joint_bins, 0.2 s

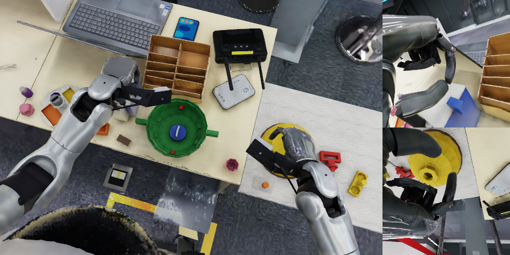R joints -16 -38 27 -104 25 15 22, 402 -250 179, 2 35 -94, 98 18 9, 31, tips 67 128 80, 21 158 113, 8 114 53, -11 115 52, -33 111 53. L joints -32 4 -25 -84 -69 -39 26, 488 178 166, 14 -2 -99, -98 12 -14, 0, tips 39 -120 78, 17 -125 108, -6 -101 57, -21 -103 55, -45 -99 55. Camera 157 -85 1002, 28 7 -96, 26 -97 0

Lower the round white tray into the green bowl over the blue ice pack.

127 143 130 145 123 119 118 70 128 128 128 128 127 128 128 128 128 128 128 128 128 128 128 135 129 132 104 130 113 136 127 135 136 142 126 112 135 128 128 128 128 128 128 128 128 128
